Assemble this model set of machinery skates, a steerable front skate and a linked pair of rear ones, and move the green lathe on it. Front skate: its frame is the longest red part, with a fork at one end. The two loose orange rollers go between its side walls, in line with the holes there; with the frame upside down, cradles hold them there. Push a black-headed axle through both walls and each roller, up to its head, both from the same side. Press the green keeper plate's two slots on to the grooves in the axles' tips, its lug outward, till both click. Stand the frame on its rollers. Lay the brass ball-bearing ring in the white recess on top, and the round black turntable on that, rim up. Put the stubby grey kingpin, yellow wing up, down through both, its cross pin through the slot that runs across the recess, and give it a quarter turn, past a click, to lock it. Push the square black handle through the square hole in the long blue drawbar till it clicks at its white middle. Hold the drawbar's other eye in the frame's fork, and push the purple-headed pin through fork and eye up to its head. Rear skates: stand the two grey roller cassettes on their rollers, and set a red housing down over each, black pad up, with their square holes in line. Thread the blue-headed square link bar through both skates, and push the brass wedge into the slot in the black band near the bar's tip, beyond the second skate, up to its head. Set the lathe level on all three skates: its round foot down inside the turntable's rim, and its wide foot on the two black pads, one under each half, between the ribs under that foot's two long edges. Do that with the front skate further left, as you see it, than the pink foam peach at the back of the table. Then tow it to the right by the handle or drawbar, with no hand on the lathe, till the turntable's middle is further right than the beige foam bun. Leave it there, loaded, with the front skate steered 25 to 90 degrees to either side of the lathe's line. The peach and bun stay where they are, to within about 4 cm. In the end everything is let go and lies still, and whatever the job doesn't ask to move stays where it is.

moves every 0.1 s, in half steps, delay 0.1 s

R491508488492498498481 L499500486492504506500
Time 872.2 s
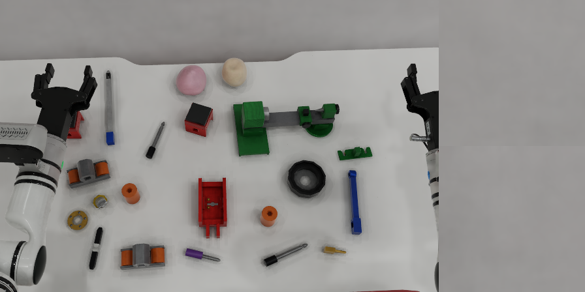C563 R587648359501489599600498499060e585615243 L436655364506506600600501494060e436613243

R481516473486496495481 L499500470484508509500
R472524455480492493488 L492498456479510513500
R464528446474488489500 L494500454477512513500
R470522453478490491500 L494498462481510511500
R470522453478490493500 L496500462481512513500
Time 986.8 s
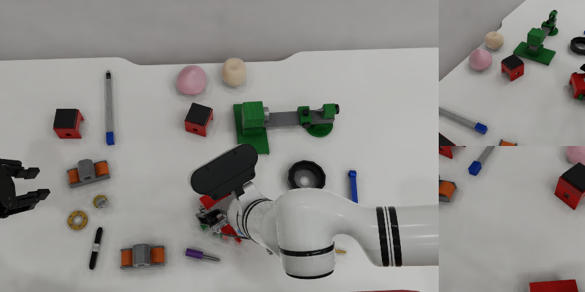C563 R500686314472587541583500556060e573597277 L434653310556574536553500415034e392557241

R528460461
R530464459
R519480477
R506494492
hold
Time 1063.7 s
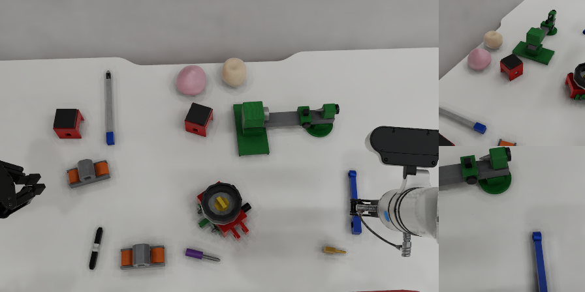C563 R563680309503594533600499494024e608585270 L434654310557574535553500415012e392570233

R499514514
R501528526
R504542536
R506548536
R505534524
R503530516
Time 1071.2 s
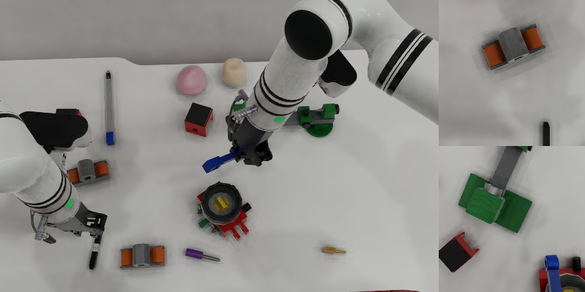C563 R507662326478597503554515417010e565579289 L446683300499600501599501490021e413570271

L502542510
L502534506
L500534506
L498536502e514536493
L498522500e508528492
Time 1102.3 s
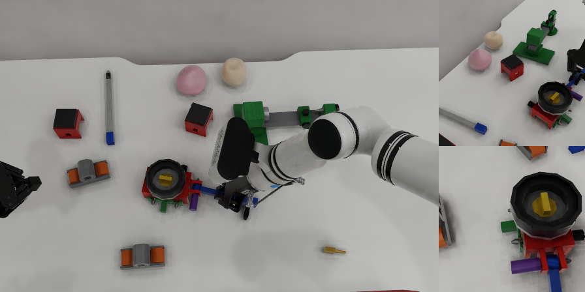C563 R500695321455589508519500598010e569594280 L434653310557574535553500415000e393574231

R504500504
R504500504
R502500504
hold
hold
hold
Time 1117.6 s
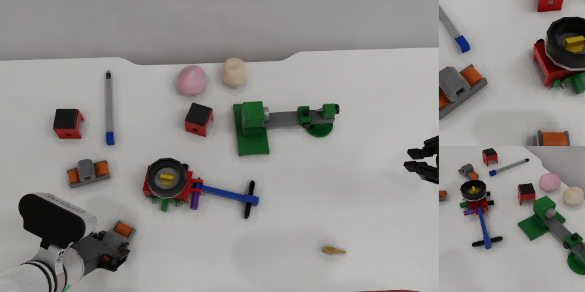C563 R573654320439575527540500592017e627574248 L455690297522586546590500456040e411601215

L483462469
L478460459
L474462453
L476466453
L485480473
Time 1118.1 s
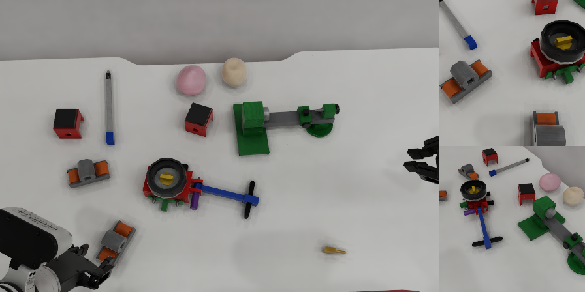C563 R573654320439575527540500592017e627574248 L450681289522586546590500456040e406595207

L494494492
hold
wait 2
L499494512497498488500
L497490522493496474500
L486488537491492470500
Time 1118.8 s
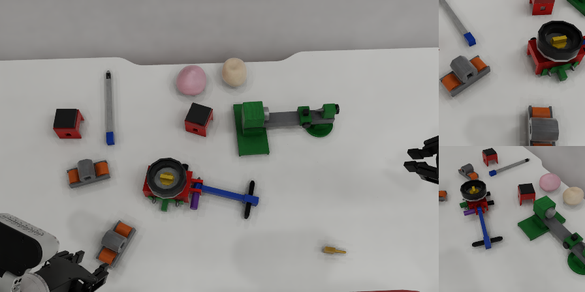C563 R573654320439575527540500592017e627574248 L450678288530584544590490457040e402588209

L482488539487488469500
L484484545483486471500
L482484551481482473500
L486482555477478479500e502500556
L487482558475476483500
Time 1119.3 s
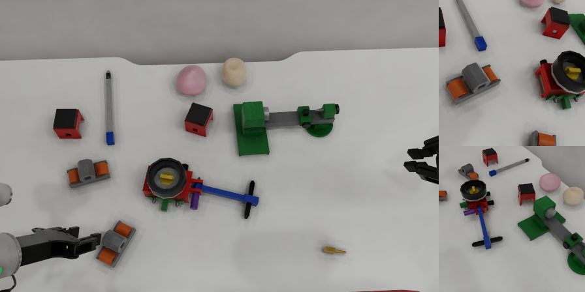C563 R573654320439575527540500592017e627574248 L446675299545581537589462475040e394578227

L491478562476478495500
L489480558474476503500
L490482554477480515500
L486486547479480521500
L490484544485484525500
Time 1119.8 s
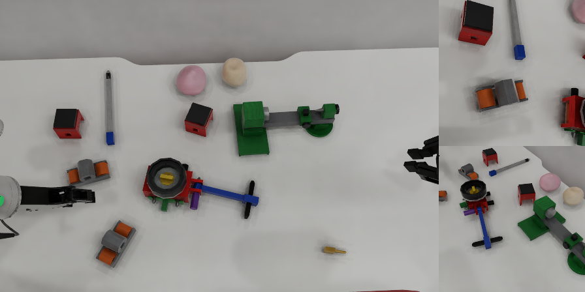C563 R573654320439575527540500592017e627574248 L444671311537589528592461503040e396573244

L490486540485484529500
L492488536487486531500
L494490536489488532500
L497496520493494520500
L497500516495494518500
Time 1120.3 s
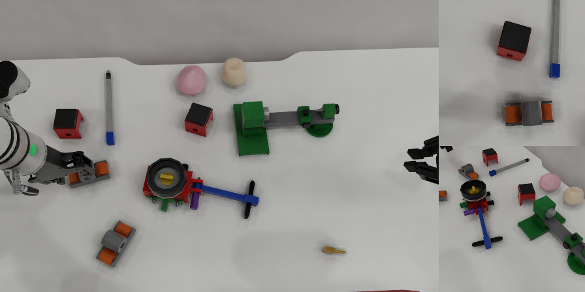C563 R573654320439575527540500592017e627574248 L442668320511597521596485522040e405566263

L489504514493488522500
L497502520495492522500
L499506512497496512500
L498512504
L496516502500500504500
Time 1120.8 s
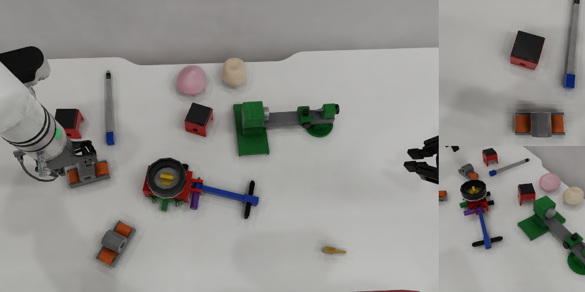C563 R573654320439575527540500592017e627574248 L441669324497598517596498529040e413566271

L496518504
L500512502
L498504502
hold
hold
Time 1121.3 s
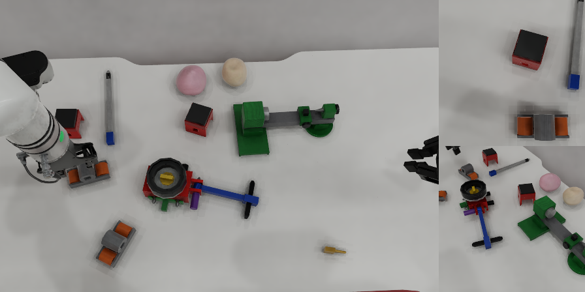C563 R573654320439575527540500592017e627574248 L440671324495598517596499529040e415568272

hold
L496518508
L493534518
L491550526
L491554528
L495538518
L499532512
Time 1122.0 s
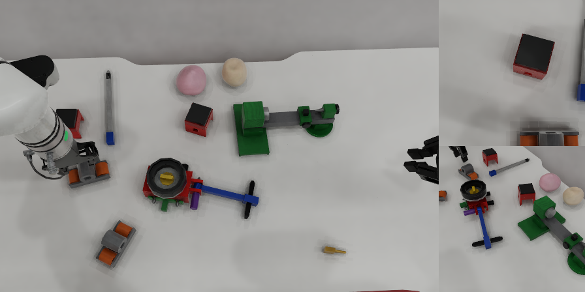C563 R573654320439575527540500592017e627574248 L438680329495598517596500528040e420575274

L500532510
L500530508
L502518506
L502516504
L504514504
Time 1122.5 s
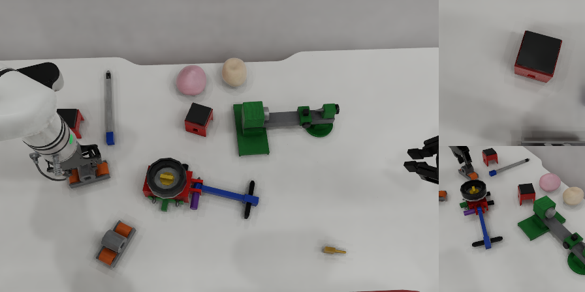C563 R573654320439575527540500592017e627574248 L437687332495598517596500528040e424579274

L502516502
L502512502
L502512502
L502512504
L504510502
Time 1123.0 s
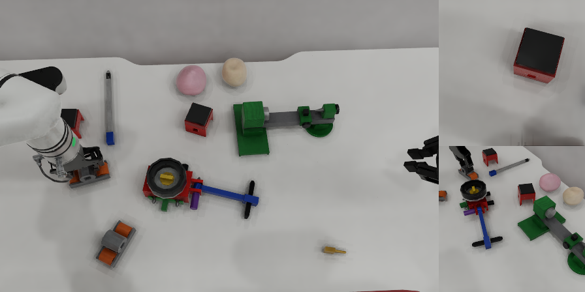C563 R573654320439575527540500592017e627574248 L437690332495598517596500528040e427582275

L504506502500498500490
L504502502500498500490
L502500502500498500463
L500500500500500500468
L500500500500500500473
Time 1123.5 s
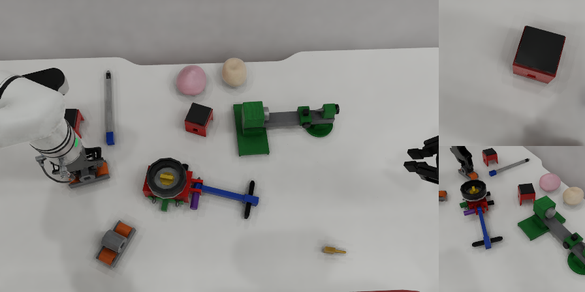C563 R573654320439575527540500592017e627574248 L438692332494598517596500529028e428582275

L500500500500500500472
L500500500500500500472
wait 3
L502484500
L502466498
L509444486500490500490
L517432473498478500490
L534430453498472500490
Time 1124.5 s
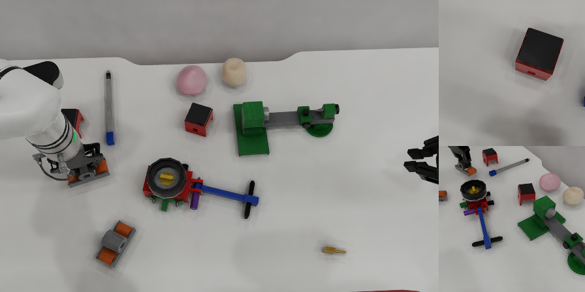C563 R573654320439575527540500592017e627574248 L440682329494599515592499539028e423577275

L545432442500466502490
L547456436500472502490
L543476442500478500490
L537488444498480500490
L539496444498478502490
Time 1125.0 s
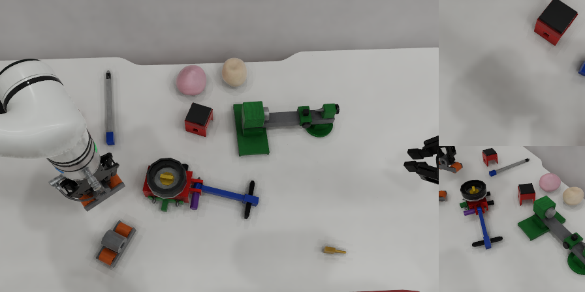C563 R573654320439575527540500592017e627574248 L450673316491599513579499562028e420571275

L543502444500476502490
L545504442500480502490
L541514444500480502490
L542524446500476500490
L540528446498478500490
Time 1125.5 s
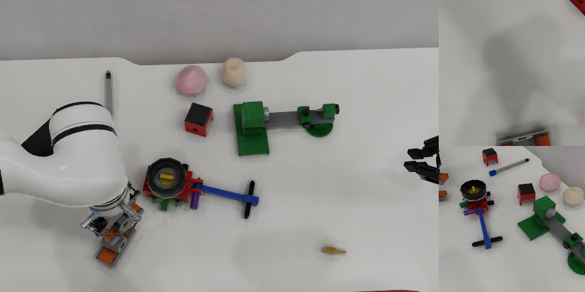C563 R573654320439575527540500592017e627574248 L461674302487599511562499579028e425575276

L530530455498482502490
L521532467500484502490
L515530475500486502490
L511524478500490502490
L507518484500492502490
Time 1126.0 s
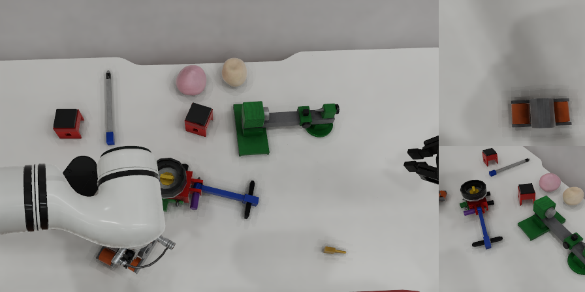C563 R573654320439575527540500592017e627574248 L467681293485599509548499588028e431583276

L502516490
L498516496
L498516498
L500516496500498500490
L500516496
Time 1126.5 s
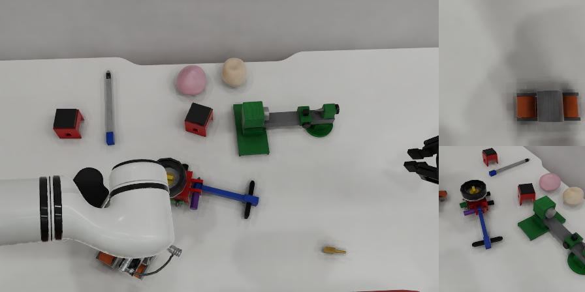C563 R573654320439575527540500592017e627574248 L468685292484598508545500589028e433586275

L500514496
L498508498
hold
hold
hold
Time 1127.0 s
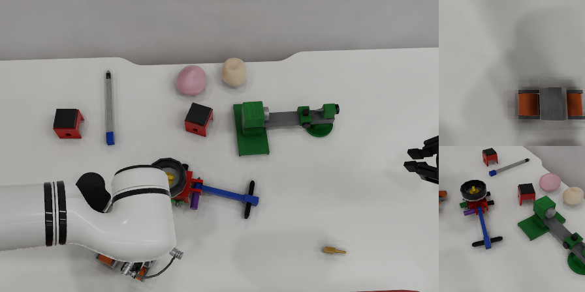C563 R573654320439575527540500592017e627574248 L468687291484598508545500589028e434587274

L498508500
L498514500
L500514498
L500514498
L500514500
L498512500
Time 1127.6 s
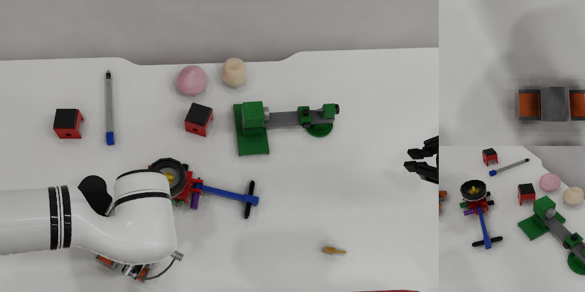C563 R573654320439575527540500592017e627574248 L468690292484598508545500589028e434589274

L500510500
L500506498
hold
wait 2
L500502498500500500514
L500502498500500500506
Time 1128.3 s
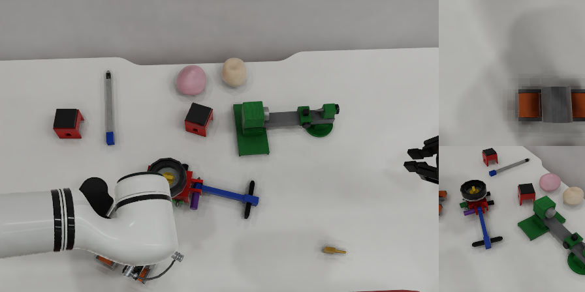C563 R573654320439575527540500592017e627574248 L468692292484598508545500589028e434589273

L498502498500500500505
hold
hold
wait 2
L502488500
L504478498
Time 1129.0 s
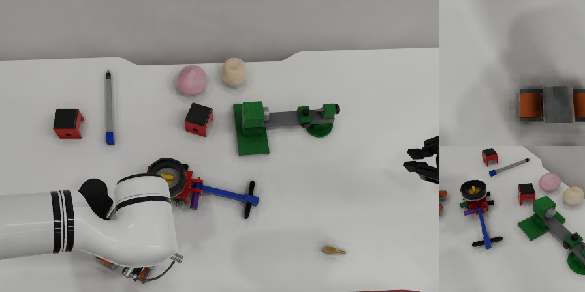C563 R573654320439575527540500592017e627574248 L468691291484598508545500589035e434589273

L508466498
L510458496
L518450493
L526446491
L532446489
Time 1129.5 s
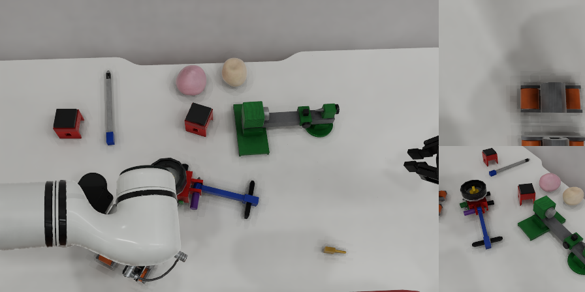C563 R573654320439575527540500592017e627574248 L472681289484598508544500590035e435586276

L533448487
L520468491
L510488496
hold
hold
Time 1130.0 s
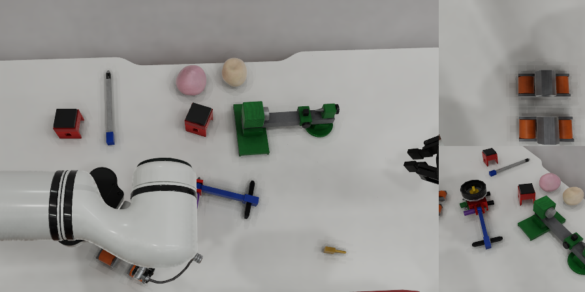C563 R573654320439575527540500592017e627574248 L475674288484598509545499589035e437583278

hold
L489500512502508500522
L477500525504514500522
L456500540510522500515
L448502550514530501500
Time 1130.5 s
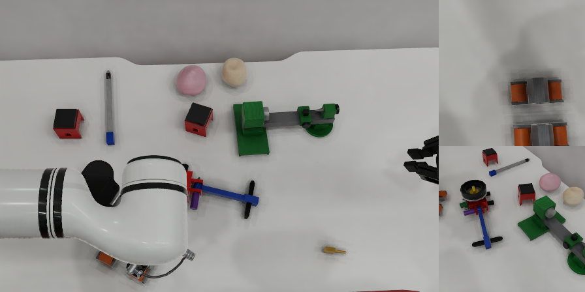C563 R573654320439575527540500592017e627574248 L473674291485598512552497586055e434582277

L458502534510520500500
L458502534508520502500
L454502544512528503500
L456500536510518502500
L459500532510520502500
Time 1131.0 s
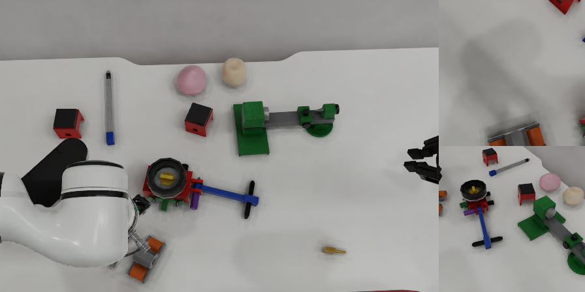C563 R573654320439575527540500592017e627574248 L462674302488596525570490571056e423578274

L454502544512528505500
L456502534510520504500
L458502536510518504500
L452502544514526507500
L456500536512518507500e467502471
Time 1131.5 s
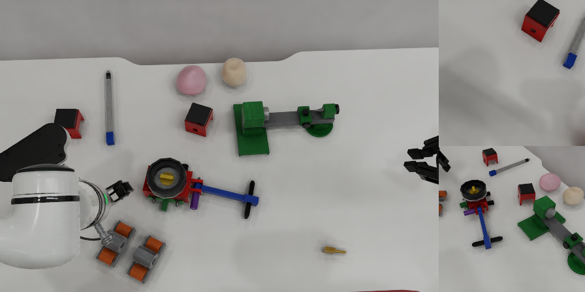C563 R573654320439575527540500592017e627574248 L453674312492593536584487553056e414574270

L457502532510518506500e469504469
L454502544512526507500
L454500536510518506500
L454500534512518509500
L454502544516526511500e475508467
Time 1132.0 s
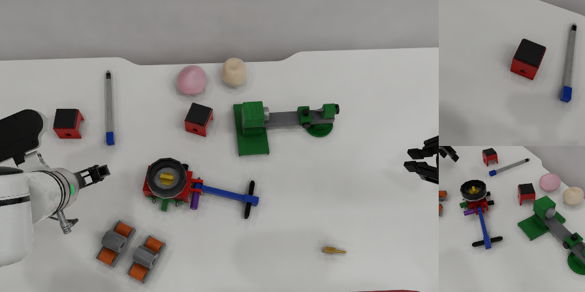C563 R573654320439575527540500592017e627574248 L443674321495588546593487535056e407573263

L455502532512518509500e479512469
L455502532510514508500
L456502542514522511500
L456502536512518511500e487510475
L463506524508514508500e491518476
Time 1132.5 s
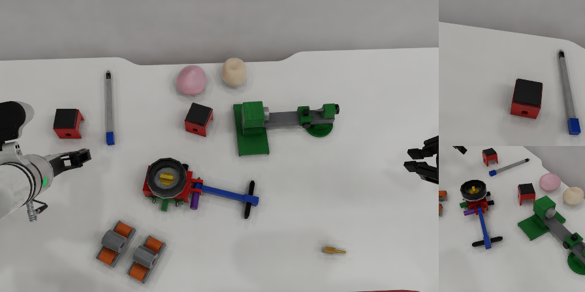C563 R573654320439575527540500592017e627574248 L433674331497582557599493514056e403573258

L473506529510512506500
L473506527510512508500
L479506521508510506500
L483504517506508504500
L489508514502504502500
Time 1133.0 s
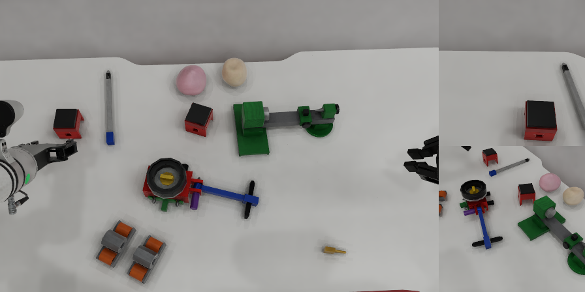C563 R573654320439575527540500592017e627574248 L426676338499577564600499503056e402577254

L493510512502502502500e505524488
L498510510e505528486
L498514506500500498500
L496512508
L498508508
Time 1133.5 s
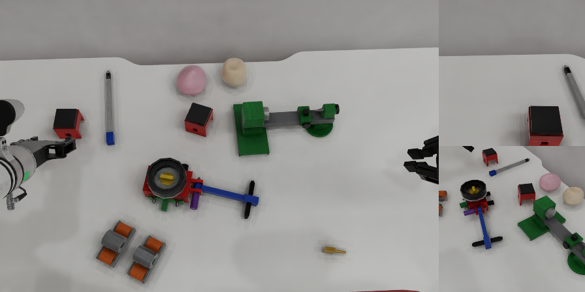C563 R573654320439575527540500592017e627574248 L425678341499577564600500501056e403581252

L500506504e504514494
Le502514492
hold
L496502498
hold
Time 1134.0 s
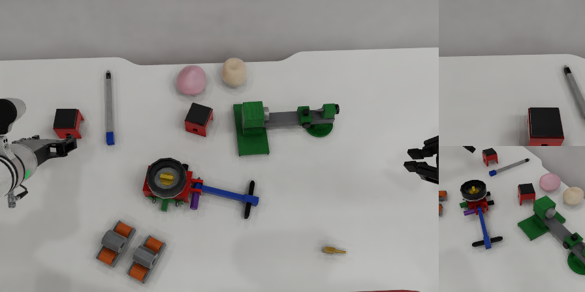C563 R573654320439575527540500592017e627574248 L425678341500577564600500500056e404583253

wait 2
L499508516
L499518534
L502526550
L504528552e544522540
L504520538e535518528
L505518530
